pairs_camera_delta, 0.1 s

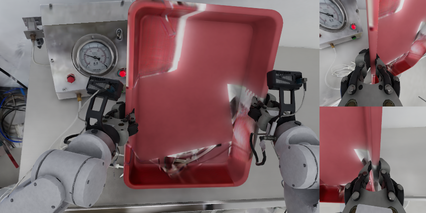R 252 -16 676, -12 -52 85, 99 4 17, 13. L -73 16 638, 29 -41 87, 95 16 -25, 2. Camera 862, 17 -28 -95

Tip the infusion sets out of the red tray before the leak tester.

R: position x=+54 y=+12 z=+44 rotation rx=-9.1 ry=+2.1 rz=-1.2 grip=-13 | L: position x=+50 y=+10 z=+35 rotation rx=-8.5 ry=+0.2 rz=-0.5 grip=-2
